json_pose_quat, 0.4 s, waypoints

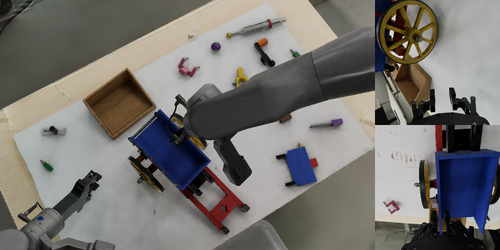R 427 -69 164, 26 8 -96, -26 96 0, 12. L 454 160 63, 35 -71 -61, -28 54 -79, 25. Camera 189 64 1038, 27 -16 -95, -51 -86 0
{"right": {"position": [0.427, -0.069, 0.164], "rotation": [0.135, -0.132, 0.982, 0.020], "gripper": 0.012}, "left": {"position": [0.454, 0.160, 0.063], "rotation": [0.099, -0.207, 0.873, -0.430], "gripper": 0.025}}

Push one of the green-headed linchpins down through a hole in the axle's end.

{"right": {"position": [0.428, -0.069, 0.165]}, "left": {"position": [0.512, 0.207, 0.071], "rotation": [0.131, -0.199, 0.944, -0.228], "gripper": 0.024}}
